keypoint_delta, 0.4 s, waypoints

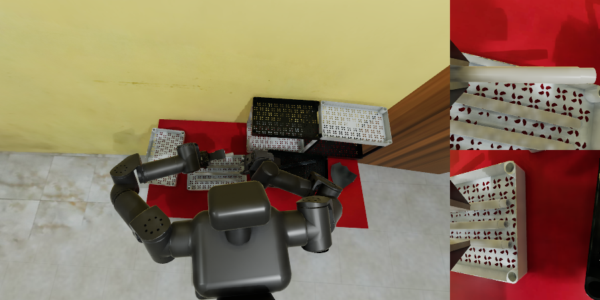R 76 1163 279, -36 93 -1, 0 -1 -100, 34. L -111 1213 339, 16 95 26, 23 22 -95, 17. Camera 1290, -1 95 31, 100 1 0

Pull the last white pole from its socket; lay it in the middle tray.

R519490491498500502498500502 L517510513478502490490513459
